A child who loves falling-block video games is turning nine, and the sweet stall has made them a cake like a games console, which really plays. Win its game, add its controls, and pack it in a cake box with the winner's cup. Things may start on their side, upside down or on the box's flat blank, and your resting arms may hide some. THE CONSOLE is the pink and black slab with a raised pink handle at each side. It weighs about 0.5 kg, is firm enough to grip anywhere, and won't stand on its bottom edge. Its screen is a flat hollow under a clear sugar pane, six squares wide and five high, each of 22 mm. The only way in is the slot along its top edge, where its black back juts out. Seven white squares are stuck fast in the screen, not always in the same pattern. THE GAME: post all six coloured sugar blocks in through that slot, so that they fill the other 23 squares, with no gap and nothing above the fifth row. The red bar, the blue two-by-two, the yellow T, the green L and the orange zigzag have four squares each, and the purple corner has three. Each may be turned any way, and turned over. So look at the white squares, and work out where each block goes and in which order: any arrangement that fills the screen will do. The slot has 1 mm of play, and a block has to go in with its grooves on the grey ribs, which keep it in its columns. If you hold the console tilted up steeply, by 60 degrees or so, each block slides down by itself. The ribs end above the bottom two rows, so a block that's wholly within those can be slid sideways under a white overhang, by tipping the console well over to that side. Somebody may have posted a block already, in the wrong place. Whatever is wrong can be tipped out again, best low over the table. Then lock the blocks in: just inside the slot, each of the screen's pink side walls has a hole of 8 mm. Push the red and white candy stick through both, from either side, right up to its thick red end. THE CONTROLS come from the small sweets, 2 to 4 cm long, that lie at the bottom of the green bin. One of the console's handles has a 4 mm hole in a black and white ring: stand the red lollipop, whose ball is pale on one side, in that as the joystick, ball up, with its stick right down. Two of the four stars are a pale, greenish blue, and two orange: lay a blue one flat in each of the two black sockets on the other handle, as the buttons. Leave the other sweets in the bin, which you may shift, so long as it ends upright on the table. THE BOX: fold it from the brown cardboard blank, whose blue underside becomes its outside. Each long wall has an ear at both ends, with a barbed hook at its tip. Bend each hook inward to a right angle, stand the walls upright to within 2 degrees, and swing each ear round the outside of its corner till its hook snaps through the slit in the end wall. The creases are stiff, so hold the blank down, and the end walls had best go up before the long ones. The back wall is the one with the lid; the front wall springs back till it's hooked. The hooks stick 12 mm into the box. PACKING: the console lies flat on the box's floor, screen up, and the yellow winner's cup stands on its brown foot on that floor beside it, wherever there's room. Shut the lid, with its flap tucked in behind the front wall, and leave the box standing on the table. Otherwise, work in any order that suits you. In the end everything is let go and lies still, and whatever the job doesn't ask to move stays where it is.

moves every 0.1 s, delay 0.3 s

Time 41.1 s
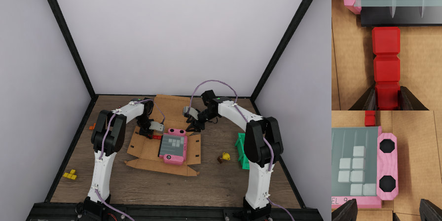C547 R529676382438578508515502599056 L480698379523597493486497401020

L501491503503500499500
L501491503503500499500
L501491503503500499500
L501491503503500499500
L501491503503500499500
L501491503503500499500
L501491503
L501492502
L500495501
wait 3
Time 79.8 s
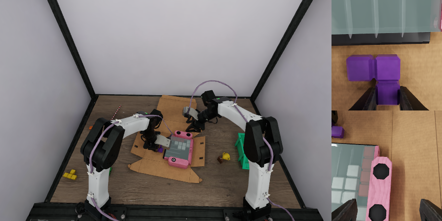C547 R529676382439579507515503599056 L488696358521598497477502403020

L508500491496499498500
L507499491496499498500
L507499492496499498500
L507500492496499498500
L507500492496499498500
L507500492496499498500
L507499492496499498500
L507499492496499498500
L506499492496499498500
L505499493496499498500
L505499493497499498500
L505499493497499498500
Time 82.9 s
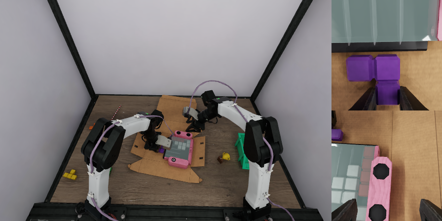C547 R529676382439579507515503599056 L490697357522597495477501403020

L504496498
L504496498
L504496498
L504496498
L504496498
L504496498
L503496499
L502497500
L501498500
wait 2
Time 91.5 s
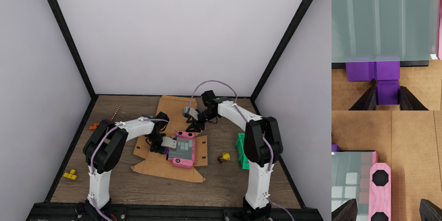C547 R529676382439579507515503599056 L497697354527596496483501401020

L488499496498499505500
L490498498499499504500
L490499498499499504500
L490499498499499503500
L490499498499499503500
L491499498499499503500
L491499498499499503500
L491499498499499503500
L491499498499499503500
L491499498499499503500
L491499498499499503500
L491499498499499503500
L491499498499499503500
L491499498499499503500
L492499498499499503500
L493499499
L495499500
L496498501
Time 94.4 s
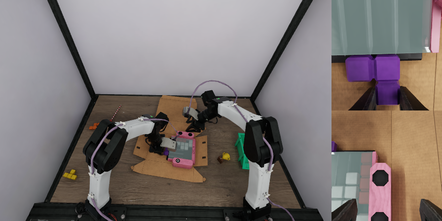C547 R529676382439579507515503599056 L495697353524597495484498401020

L498502496502503499500
L507503498501503500500
L508504498501503500500
L510505498500503501500
L510506500499502501500
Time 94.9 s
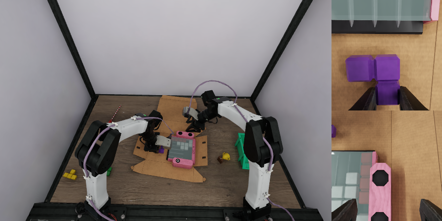C547 R529676382439579507515503599056 L490694354525597498487501401020

L510507501498501502500
L508507500
L505505499
L502504498
L501503499
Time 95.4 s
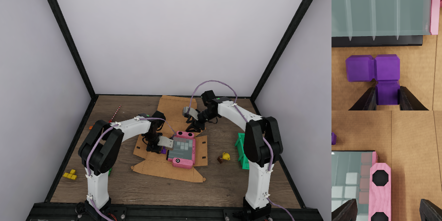C547 R529676382439579507515503599056 L493695354525597497484501401020

L501503500
L501503500
L501503500
L500503499
L500503499
L500502499
L500502499
L500502499
L501502499
L501502499
L501502499
L500502499
L500502499
L500502499
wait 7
L505501500
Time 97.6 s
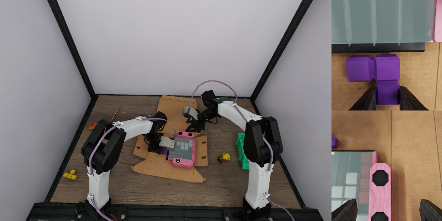C547 R529676382439579507515503599056 L494696354524597496484500401020

L510501499
L514501498
L515500498
L512499500
L510500500
L511500499
L511499498
L511500497
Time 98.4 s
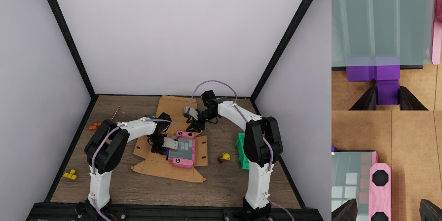C547 R529676382439579507515503599056 L498697353523597496484500401020

L509500497
L507500498
L505500498
L504500498
L504500498
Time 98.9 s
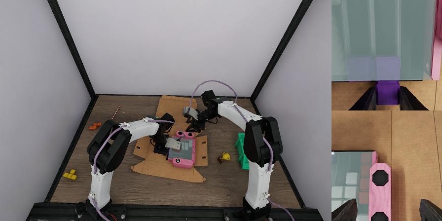C547 R529676382439579507515503599056 L501696353522597497485500401020

L503500498
L503500498
L503500498
L503500498
L503500498
L503500498
L503500498
L502500498
L502500498
L502500498
L502500498
L502500498
L502500498
L502500498
L502500498
L501500498
L501500498
L501500498
L501500498
L501500498
hold
L501500498499501499514
L501500498499501499511
L500500499499501500508
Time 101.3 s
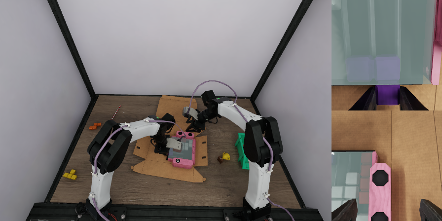C547 R529676382439579507515503599056 L502696353523597497485500401020

L497501502
L497501503
L497500504
L492486507502498501500
L487472509502497501500
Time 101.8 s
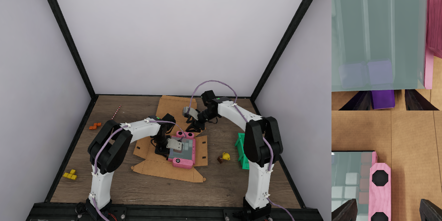C547 R529676382439579507515503599056 L503696351524597494484498401031

R501506498 L476464512502496501500
R503513497 L465459514503496502500
R504520495 L454457516504496502500
R504517496500501500500 L461464513504498503500
R503517498 L460472516504497505506
R502517501503501501500 L458480519504496507506
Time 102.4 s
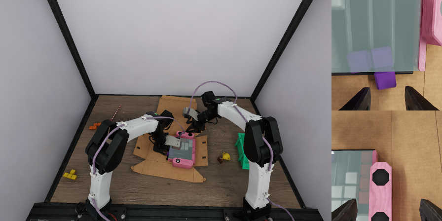C547 R529678381439579507515503599056 L499691352524597493487496401031

R503522500503502501500 L450484524504494510505
R502518500503501501500 L453486524505494510500
R499515502503501501500 L452488524505494511506
R496511505503501501500 L451491523504494513506
R494514504 L445492526503493514500
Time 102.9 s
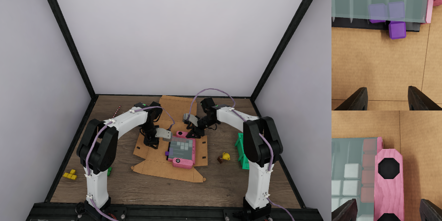C547 R530687378439579505515505599056 L487683358523597494493495400036

R495514501 L451494524503494513500
R497514500 L449497523502494514506
R498512499 L448498521501494515506
R498510499 L444496524501493516500
R498510498 L449496521501493514500
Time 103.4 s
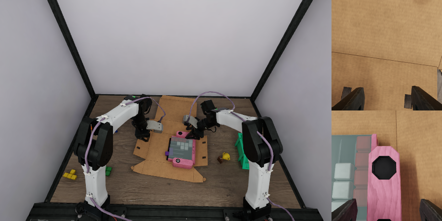C547 R530689380438578509516501599056 L475680366516599498502498400043

R499510497 L447495520501493515506
R499510497 L447495519500494515506
R499510497 L442494522500493516500
R499510497 L448495518500494514500
R499510497 L446496516499493515506
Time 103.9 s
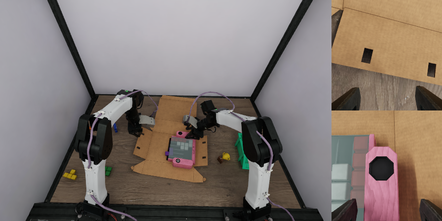C547 R530690380438578510516500599056 L463679374508600499511498401051

R499510497 L446495515499493515506
R499510497 L442493520499493516500
R499509497 L447494515499494515500
R499507497 L446494514499494515506
R500503499 L449494510498494515506
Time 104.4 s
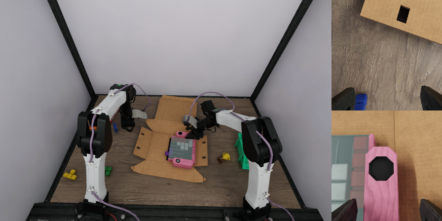C547 R529690380438578510516501599056 L450678383499600500520500402059

L450493512498494515500
L451494510498494514500
L455496506497495513500
L463500500496496511500
L469503498496497510500
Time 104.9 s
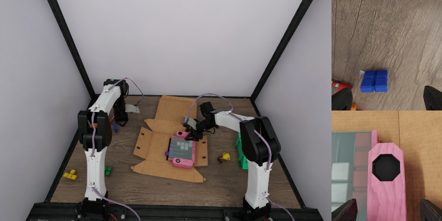C547 R529692379438578508516503599056 L438677391491600500528503404064

L474506496496498509500
L475506497497498509500
L475505498497498509500
L474506499498498509500
L474507500497498509500
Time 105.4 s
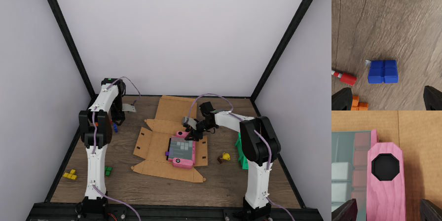C547 R529692379439579508516502599056 L433679393487599497531501405064

L475504500498498508500
L476500500499498508500
L477497498500499508500
L478495498500499508500
L478495499500499508500
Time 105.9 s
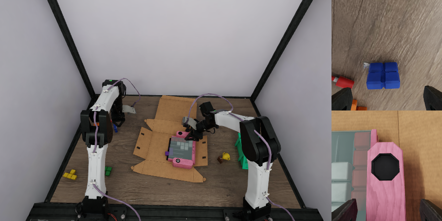C547 R529692379439579508516502599056 L432683393486599494531499405064

L478495498500499508500
L478495498500499508500
L478495498500499508500
L478495499500499508500
L478495498500499507500
L480495499500499507500
L483495499500499506500
L485495499500500506500
L486495499500500506500
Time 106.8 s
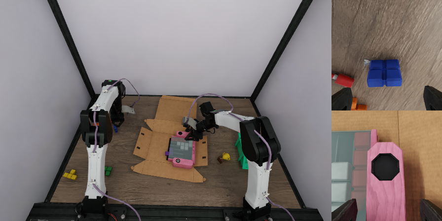C547 R529692379439579508516502599056 L431683393484599494532499405064

L486495499500500506500
L486495499500500506500
L486495499500500505500
L486495499500500505500
L487495499500500505500
L489496499500500504500
L490496499500500504500
L490496499500500504500
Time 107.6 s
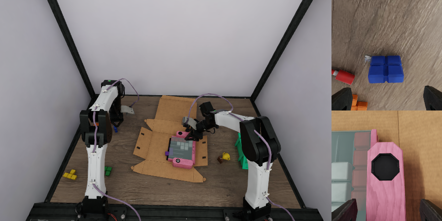C547 R529692379439579508516502599056 L429683393483598494532500405064

L490496499500500503500
L491496499500500503500
L491496499500500503500
L491496499500500503500
R500499500500500500460 L491496499500500503500
R500499500500500500460 L491496499500500503500
R500499500500500500460 L492496499500500503500
R500499501500500500471 L494496499
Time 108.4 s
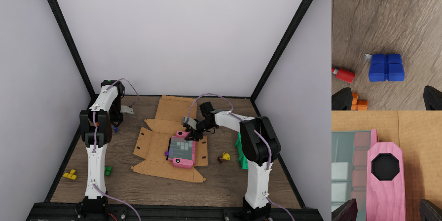C547 R529692379439579508516502599050 L429683393482598494532500405064

R500499501500500500471 L496496499
R500499501500500500471 L499497500
R499486501 L498506499
R499472500 L498515498499499500500
R499461501 L498521498
